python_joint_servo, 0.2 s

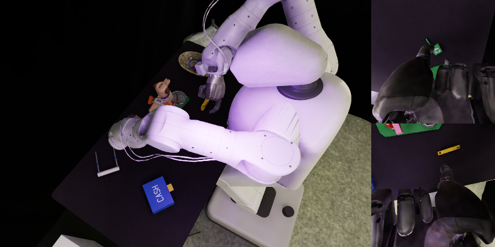R joints 146 -12 -60 118 -135 -34 18, 309 -43 203, 40 5 -92, 54 -82 19, 85, tips -62 -46 201, -61 -149 200, -25 -77 96, -5 -81 91, 14 -87 80. L joints 105 -17 -80 56 -96 -49 19, 550 212 51, 31 6 -95, 38 -92 7, 49, tips -47 67 199, -46 125 198, -22 72 103, -2 75 100, 16 82 87. Camera 62 534 1045, 27 -43 -86, -85 -53 0
right.servo_j([2.555, -0.202, -1.042, 2.052, -2.360, -0.595, 0.311])
right.gripper.move(0.085)
right.move_thumb(-0.062, -0.046, 0.201)
right.move_index(-0.061, -0.149, 0.200)
right.move_middle(-0.025, -0.077, 0.096)
right.move_ring(-0.005, -0.081, 0.091)
right.move_little(0.014, -0.087, 0.080)
left.servo_j([1.825, -0.290, -1.401, 0.972, -1.680, -0.862, 0.332])
left.gripper.move(0.049)
left.move_thumb(-0.047, 0.067, 0.199)
left.move_index(-0.046, 0.125, 0.198)
left.move_middle(-0.022, 0.072, 0.103)
left.move_ring(-0.002, 0.075, 0.100)
left.move_little(0.016, 0.082, 0.087)

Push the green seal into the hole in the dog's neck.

right.gripper.move(0.087)
right.move_index(-0.061, -0.148, 0.200)
right.move_middle(-0.026, -0.077, 0.096)
left.servo_j([1.794, -0.271, -1.391, 0.888, -1.825, -0.939, 0.352])
left.gripper.move(0.048)
